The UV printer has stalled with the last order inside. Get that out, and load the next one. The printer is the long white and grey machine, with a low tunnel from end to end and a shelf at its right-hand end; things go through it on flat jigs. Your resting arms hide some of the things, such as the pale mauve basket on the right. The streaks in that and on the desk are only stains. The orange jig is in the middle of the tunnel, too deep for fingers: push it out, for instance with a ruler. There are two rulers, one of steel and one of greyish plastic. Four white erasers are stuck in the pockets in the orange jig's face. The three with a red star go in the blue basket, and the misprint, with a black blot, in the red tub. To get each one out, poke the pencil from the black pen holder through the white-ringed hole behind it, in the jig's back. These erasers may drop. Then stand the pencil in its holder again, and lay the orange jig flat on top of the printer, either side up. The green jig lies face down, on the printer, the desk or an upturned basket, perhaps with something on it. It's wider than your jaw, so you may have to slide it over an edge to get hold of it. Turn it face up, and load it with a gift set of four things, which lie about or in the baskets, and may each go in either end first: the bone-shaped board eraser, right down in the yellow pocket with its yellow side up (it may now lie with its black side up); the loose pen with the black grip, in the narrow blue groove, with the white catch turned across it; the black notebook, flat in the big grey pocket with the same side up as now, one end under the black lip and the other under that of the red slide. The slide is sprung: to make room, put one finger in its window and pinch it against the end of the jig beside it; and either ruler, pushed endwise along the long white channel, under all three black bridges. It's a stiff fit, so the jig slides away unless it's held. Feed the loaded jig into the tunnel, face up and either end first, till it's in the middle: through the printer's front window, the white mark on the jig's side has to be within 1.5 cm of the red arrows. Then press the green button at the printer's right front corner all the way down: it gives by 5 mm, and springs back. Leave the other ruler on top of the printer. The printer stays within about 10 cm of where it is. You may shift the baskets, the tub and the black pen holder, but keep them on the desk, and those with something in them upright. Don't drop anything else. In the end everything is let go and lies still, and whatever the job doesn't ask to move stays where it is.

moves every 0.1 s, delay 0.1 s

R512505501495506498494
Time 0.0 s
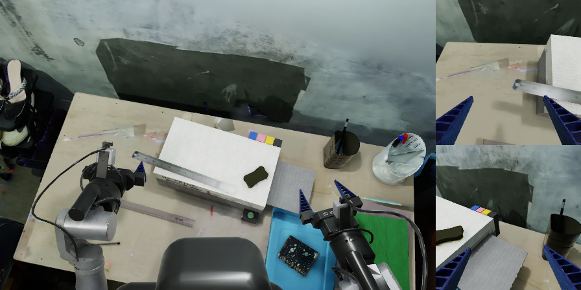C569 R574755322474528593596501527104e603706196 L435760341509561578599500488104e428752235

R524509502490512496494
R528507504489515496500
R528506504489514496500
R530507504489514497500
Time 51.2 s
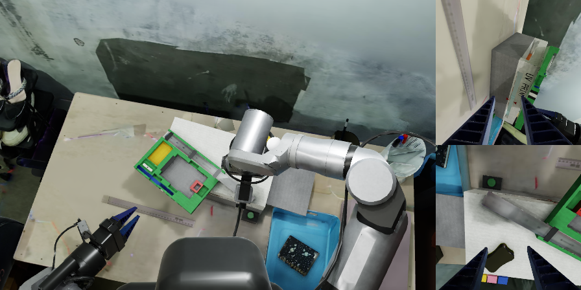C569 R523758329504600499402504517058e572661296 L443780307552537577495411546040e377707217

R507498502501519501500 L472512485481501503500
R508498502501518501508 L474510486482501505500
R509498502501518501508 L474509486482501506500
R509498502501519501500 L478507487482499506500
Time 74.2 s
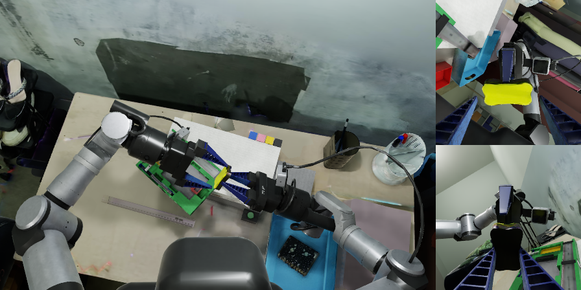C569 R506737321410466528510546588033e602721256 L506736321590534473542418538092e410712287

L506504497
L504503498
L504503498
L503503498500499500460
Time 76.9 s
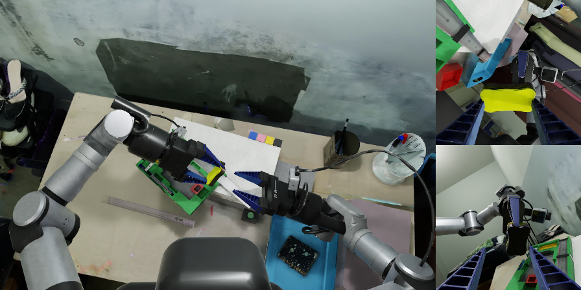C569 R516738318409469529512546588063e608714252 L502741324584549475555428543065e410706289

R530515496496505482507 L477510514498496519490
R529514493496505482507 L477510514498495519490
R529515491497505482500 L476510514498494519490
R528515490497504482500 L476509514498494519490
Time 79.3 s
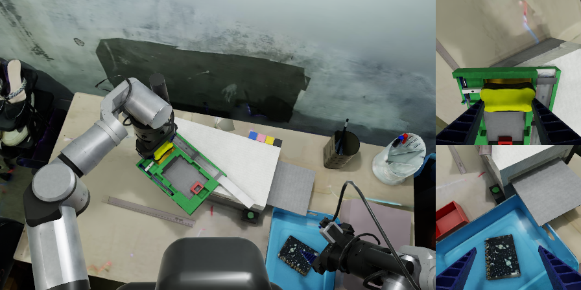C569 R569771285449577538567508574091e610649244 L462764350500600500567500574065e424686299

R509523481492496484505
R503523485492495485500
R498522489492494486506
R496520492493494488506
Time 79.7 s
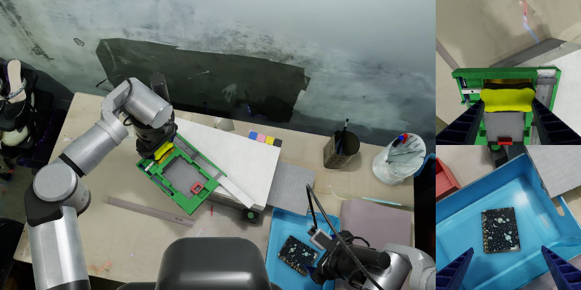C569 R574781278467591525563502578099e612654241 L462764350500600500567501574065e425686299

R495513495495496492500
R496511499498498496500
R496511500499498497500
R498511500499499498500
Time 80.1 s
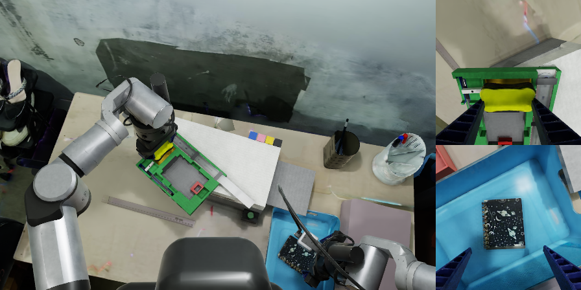C569 R573787275476596517559501581103e616662242 L462764350499600500567501574065e425686299

R498509501499499499500
R499508501499499498500
R498507501
R498506501500500499500
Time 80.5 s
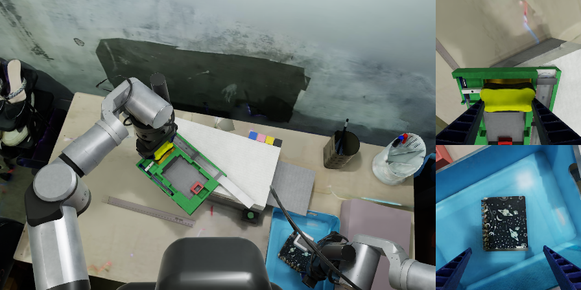C569 R572790275479597515558501582103e617668243 L462764350499600500567501574065e425686299

R499506500
R498506500499500499500
R500504500
R499502501
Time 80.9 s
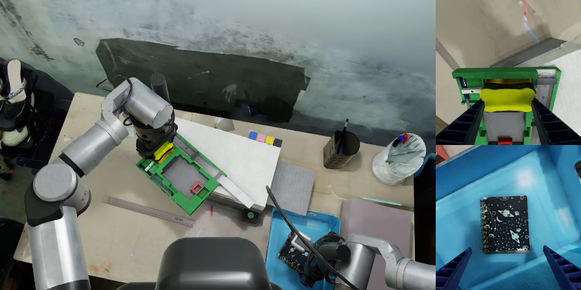C569 R572792275480597514558500582103e617671244 L462764350499600499567501574065e425686299

hold
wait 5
R497511502 L501501499500499498490
R494522504501499499500 L502502498500498497490
R494525503 L501507498
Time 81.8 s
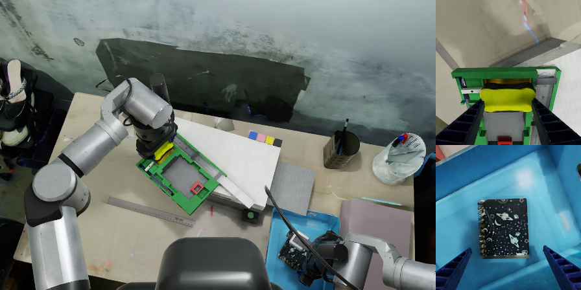C569 R571796276480597514557499582103e618675245 L462764350500600500567500575065e424687299

R495524501 L501512499
R498515501 L501510499
R499507499 L501506499
R501503499499501500460 L500502501501500500516
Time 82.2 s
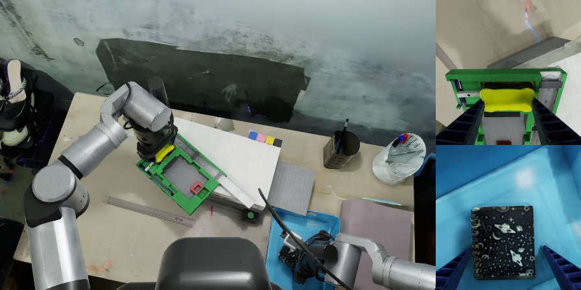C569 R569803277481597515557499582103e618685246 L462767349502600499566499575065e424688298

R500501499499500500460 L500501500500500500516
R500500499500500500460 L500501499500500499514
R499500499500500500460 L499502499500500500505
R499500499500500501460
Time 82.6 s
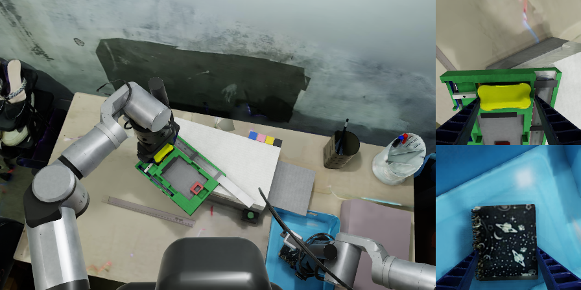C569 R569804278481597515557499582078e618685246 L463767349502600500566498575079e423688298

R499500499500500501460
hold
R501500498
R501500498
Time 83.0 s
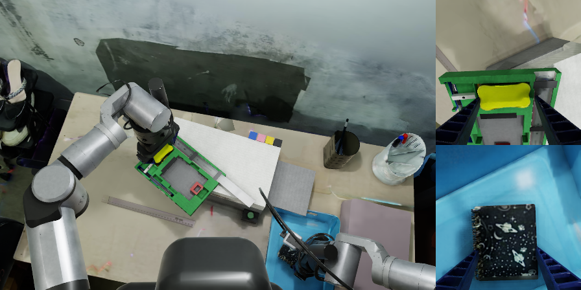C569 R569804278480597515557499582078e618685246 L462767349502600500566499575079e423688298

R501500498 L500485499
R501500498 L500470499
R501500498 L501476502
R499486502 L502492502
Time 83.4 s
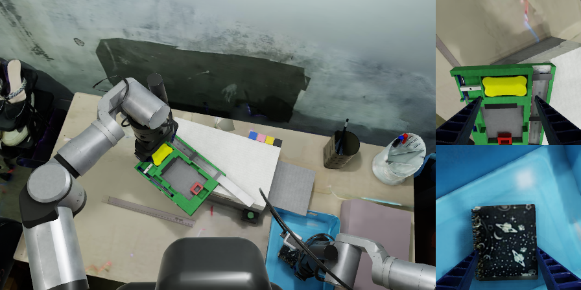C569 R569804277480597515557499582078e618684246 L462761349501600500566499575079e423686298

R497472506
R495470510
R494475509
R495479508
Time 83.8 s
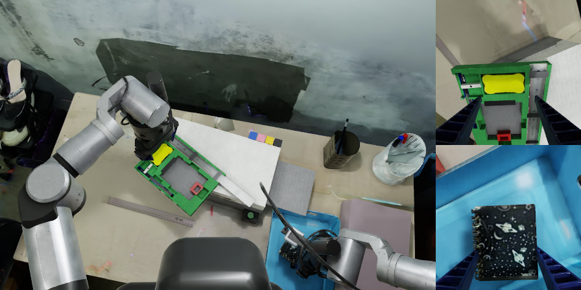C569 R568794279481597514558500581078e618678246 L462760349502600500566499575079e423685298

R495482508
R496485507
R497488506
R498491505
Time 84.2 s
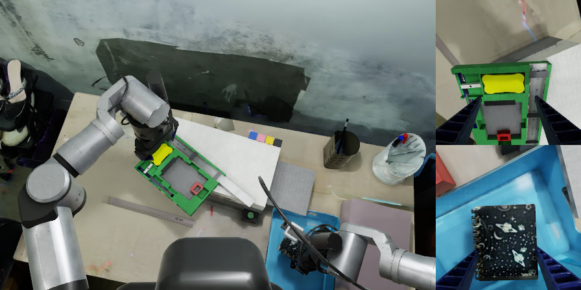C569 R567788281480597514558500582078e617673246 L462760349502600500566499575079e423685298

R498492504
R497493504
R497493504
R498493504
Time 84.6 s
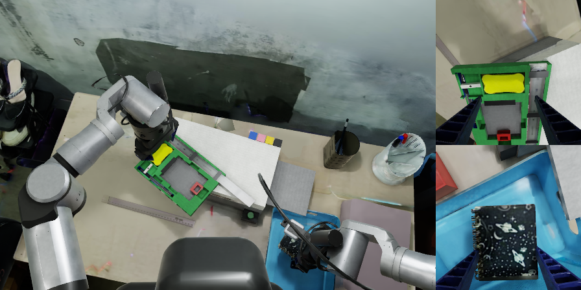C569 R566785282480597514558500582078e617671246 L462760349502600500566499575079e423685298

R498493504
R499496503
R499498502
hold
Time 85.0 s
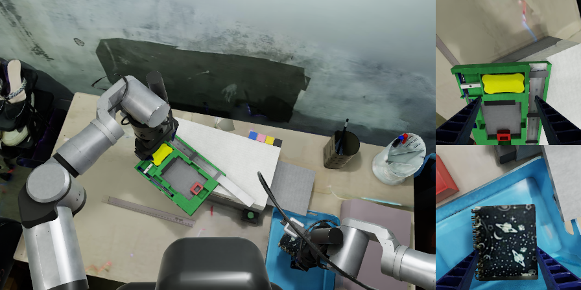C569 R566783283480597514558500582078e617670246 L462760349502600500566499575079e422685298

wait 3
R490488501496499500490 L499498508504501498500
R480477500492498501490 L497496516509502496500
R473471505492497502490 L495496519511503496500
R484481504495498501490 L497498511507502498500
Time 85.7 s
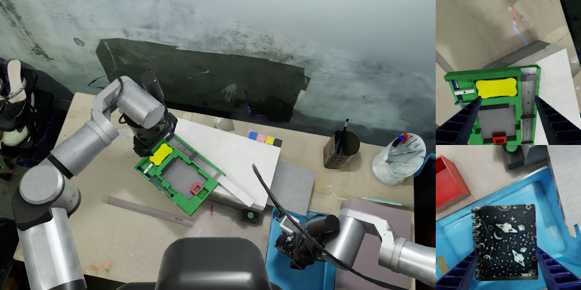C569 R561777282480598505557507582078e616671248 L462759354506599508567490573079e419685297

R484482506496498501490 L497498510507502498490
R479478503493499501490 L496498515509502496490
R473473508493498501490 L494498516510502496494
R483483507496499500490 L496499510507502498500
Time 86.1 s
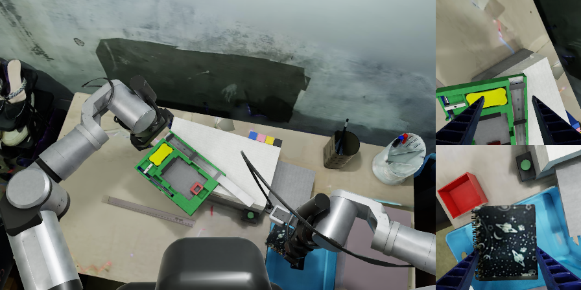C569 R552767283478597493554518582078e615675256 L461758361512597522568476569070e413685295

R481484509497500501490 L495500509507502497500
R477481507495500500490 L494500512509502496500
R471477512496499501490 L490501513510501496500
R481485509 L495501508507501497500
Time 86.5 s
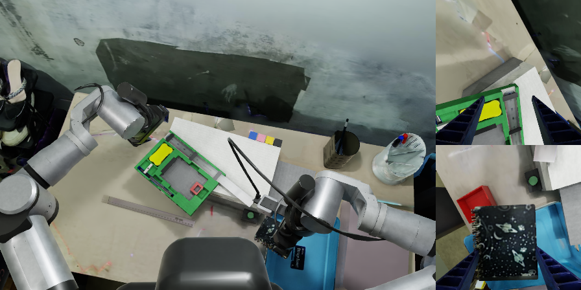C569 R545761286478597488554522581078e612680264 L459758365517593531568466564070e407686292

R481487511498501500490 L493503506507501497500
R475486512497502498490 L492503509510502496500
R469483516 L487505509510501496500
R481489510 L492504505506501497500
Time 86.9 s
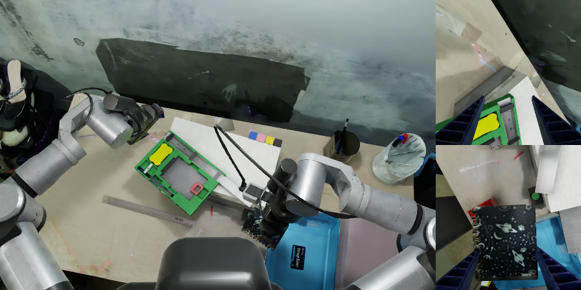C569 R535755291478596485555525580078e605685275 L456759369523587543567454558070e401688288

R481493512500502499490e481507519 L491505504507500497491e487511488
R476494516501503497490e473507525 L489506506510500495491
R470492521502503498490 L485510504509500495495
R481494514 L490506503506500497500
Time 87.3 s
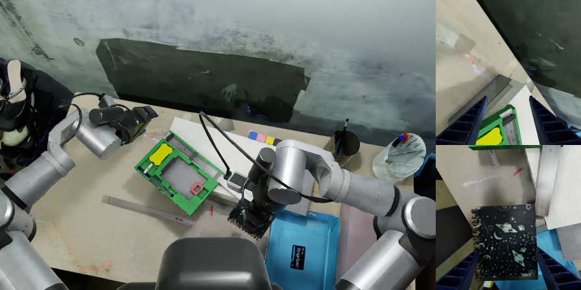C569 R526751297480597487558523578078e596687285 L452761372529580553564443552063e394692283

R482497515502502498490 L489507502507499497500
R477498520504503497490 L486509502510499496500
R471497523504503497490e467490520 L480515500509499495500
R481498515503502498490e478488512 L488510499506500497500
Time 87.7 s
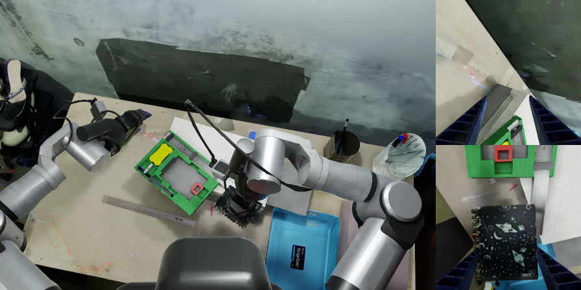C569 R517749305482598491561518577078e586687292 L447764374533571562560433544062e389696277

R481499515503502497490 L485510499506498497500
R475501518503502497490 L483511499509498495500
R470501521504502497490 L478518496509497495500
R482501514502502497490 L484512497506498498500
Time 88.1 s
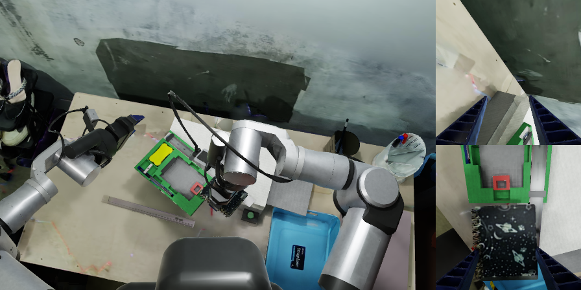C569 R508749312486599496564512576078e575684298 L441768374536561571554425537062e386700271

R480503512502501498490e475491507 L485510497506498497491
R474505516503501497490e468491507 L484508497509497495491
R470506517503501496490 L479516493509496495495e497525477
R481505512502501498490 L488510495505497496500
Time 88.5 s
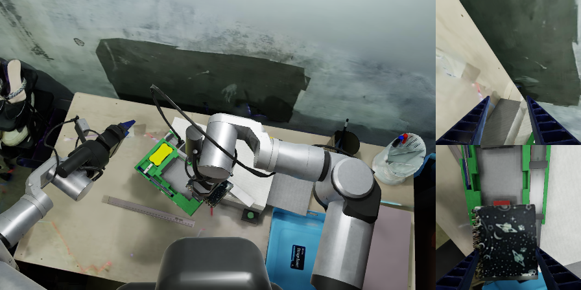C569 R498750318489599500565507576078e563682301 L435772373537550578549418529055e384706265

R481507511501500498490 L487508494505496496500
R474510514502499497490 L488504493508496495500
R468512514502499497490 L485511488508495494500
R480508510 L490506493506496496500
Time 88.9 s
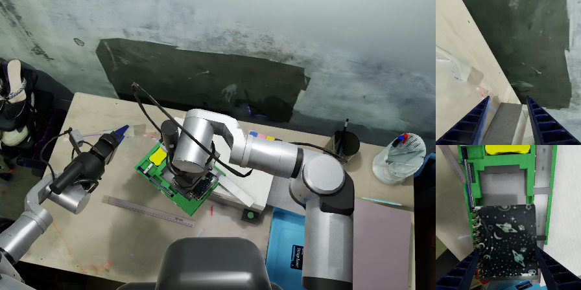C569 R486754324493600502565503576078e549683303 L429775371536537586539411522054e384716256

R486516507501500498490 L490505487506495495500
R486526508502499498490e477507497 L489500481510492491500
R490521504 L492504483506494494500e507522473
R498507503 L498498479506494493491
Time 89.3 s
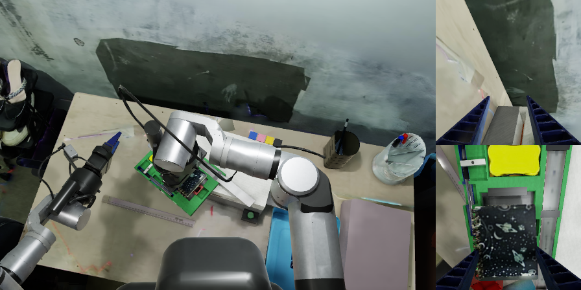C569 R481760327494600504564501577078e541684302 L425777366532527591531406517054e385723246

L499487474509491489491
L502491466507490488495
L503488471507492490500
L503488477506494491500
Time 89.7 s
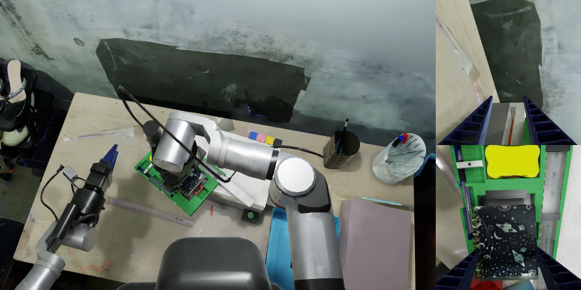C569 R481761328495600504564500577078e540685302 L425772354522511597514401508047e391733230

L502494487503496495500
L502494490503497496500e509506486
L502493489503497496500
L502495488503497496500
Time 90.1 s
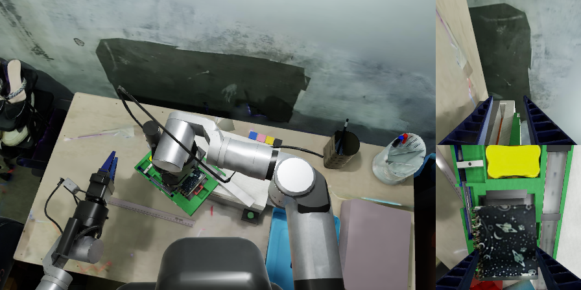C569 R481761327495600504564500577078e539685302 L425770349518506598508400505047e394735223

L502494490503498497500
L503496492502499497500
L503497494501499498500
L503497494501499498500
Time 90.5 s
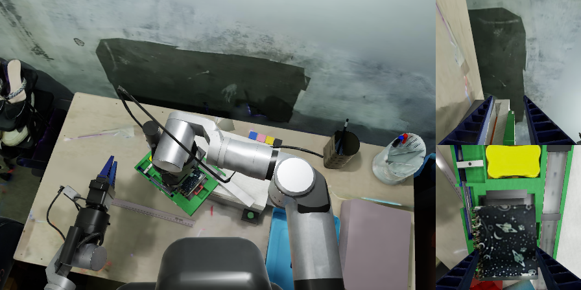C569 R481761327495600504564500577078e539685302 L425769345515503599504400502046e396736219

L502496494502499498500
L502496494502499497500
L503498495
L503499498
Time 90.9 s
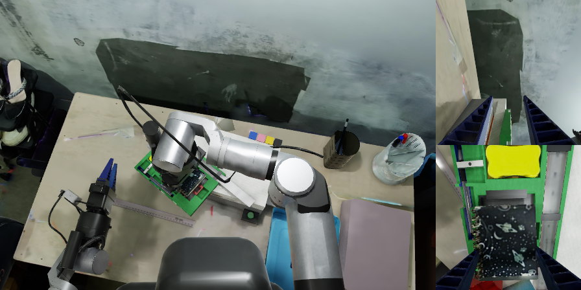C569 R481761327495600504564500577078e539685302 L425768343513500599501400500046e397737217

L502499500
L502499500
L502499500
L502499500
L502499500
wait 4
R501506500
R502512500
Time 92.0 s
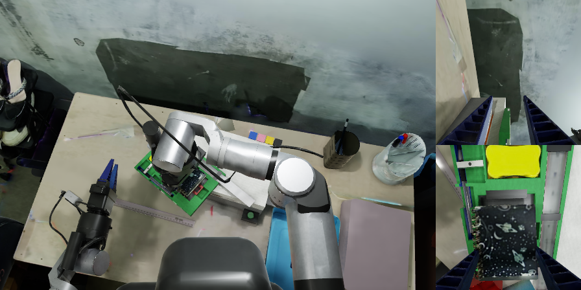C569 R481761328495600504564500577078e539685302 L426767343513500599500400500046e397737216

R503516500
R502516499
R501512500
R500507500
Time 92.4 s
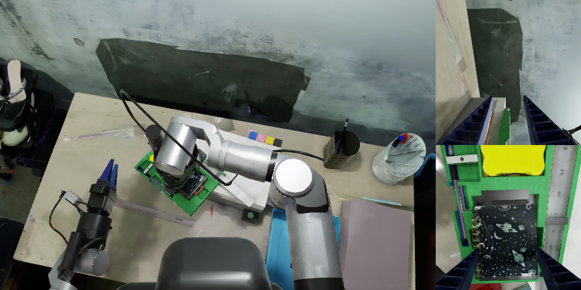C569 R481767328495600504564500577078e540687302 L426767343513500599500400500046e397737216

R497503503500500501490
R495503504501500502490
R494502505502501502490
R494502504502501502490
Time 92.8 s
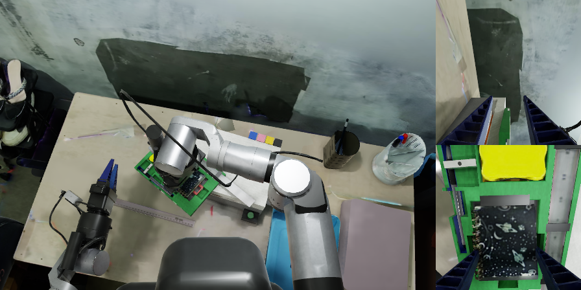C569 R480768329493600505564500577078e539688302 L426767343513500599500400500046e397737217

R496501503501500502514
R499501501500500501508
R500501500500500500506
hold
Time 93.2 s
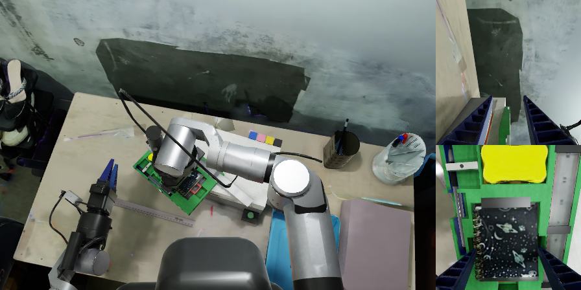C569 R478769330492599506564501577086e539688302 L426767343513500599500400500046e397737217

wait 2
R502486500
R502472499
R512478491499500499475
R521494483497500497475
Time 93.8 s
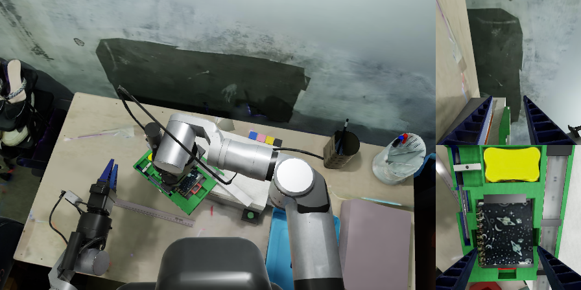C569 R480763329493600506564500577080e540686302 L426767343513500599500400500046e397737217

R523502482496500496486
R512502490
R510501492499500499474
R512502490499500498474
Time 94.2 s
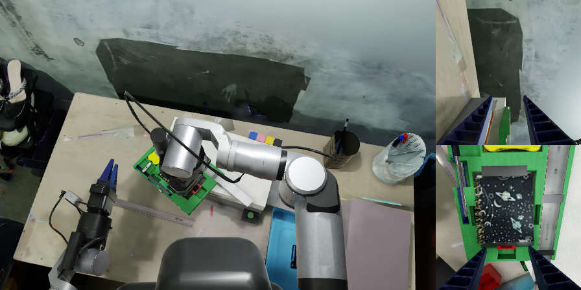C569 R486762323496600503564500577056e546685303 L426767343513500599500400500046e397737217

R513502490498500498486
R510502492
R509501494499501499500
R507501494
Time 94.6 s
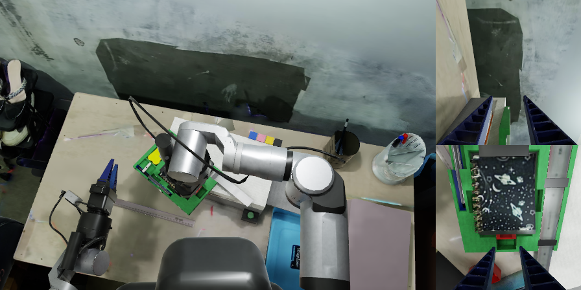C569 R490762320498600501564500577036e549685303 L426767343513500599500400500046e397737217

R506501495499500499500
R507502495498500498500
R507501495
R505501496
